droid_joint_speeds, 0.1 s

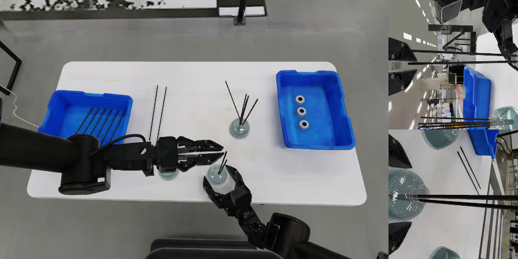R joints -4 -49 65 -115 -34 -1 -35, 344 -43 22, 80 44 -42, 48 -88 0, 80. L joints 62 142 17 -121 -109 47 -1, 343 -39 254, 14 -97 -20, 99 14 0, 11. Camera 151 -1 856, 39 4 -92, 3 -100 -3

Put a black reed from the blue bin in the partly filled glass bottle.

[0.00, 0.00, 0.00, 0.00, 0.00, 0.00, 0.00, 0.42, -1.25, -0.06, -0.60, -0.57, 0.00, -0.70, -0.15, 0.90]
